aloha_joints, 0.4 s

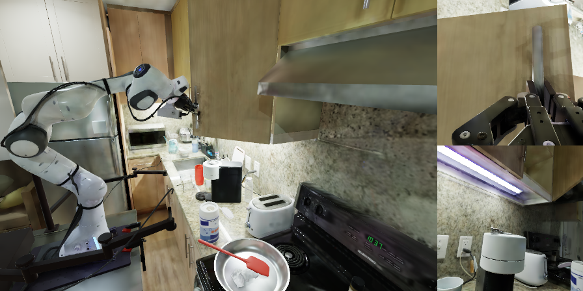R joints 30 -39 -35 -117 12 133 -43, 532 -76 712, 73 41 -55, -49 87 0, 13. Camera 203 -1040 863, 40 86 -30, 91 -42 0
[0.530, -0.682, -0.610, -2.048, 0.213, 2.319, -0.748, 0.15]

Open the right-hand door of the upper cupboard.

[0.532, -0.789, -0.713, -2.030, 0.211, 2.175, -0.877, 0.00]
